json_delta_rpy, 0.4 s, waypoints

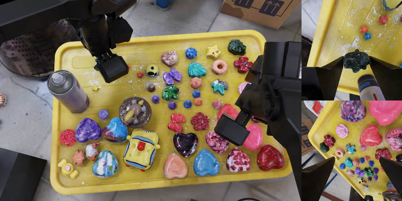R 309 -255 107, 38 12 -92, -90 29 -33, 86. L 345 90 46, -9 -1 -100, -70 -71 7, 47. Camera 70 -109 679, 31 8 -95, 24 -97 0

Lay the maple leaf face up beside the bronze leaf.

{"right": {"position": {"x": -1.5, "y": -6.7, "z": 18.3}, "rotation": {"roll": -5.1, "pitch": -2.6, "yaw": 3.6}}, "left": {"position": {"x": 27.6, "y": -43.8, "z": 2.2}, "rotation": {"roll": 4.0, "pitch": -5.8, "yaw": -53.5}, "grip": 0.46}}
